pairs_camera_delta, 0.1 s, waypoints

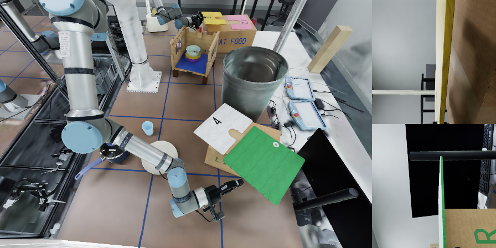R 245 267 750, 93 -30 20, 1 57 82, 24. L 177 -1020 1583, 80 -45 39, -4 62 79, 5. Camera 991, 0 -57 -82

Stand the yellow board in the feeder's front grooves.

R: position x=+0 y=+0 z=+0 rotation rx=-0.2 ry=+0.1 rz=+0.0 | L: position x=+8 y=+1 z=-97 rotation rx=-8.3 ry=-6.8 rz=+2.8 grip=-5
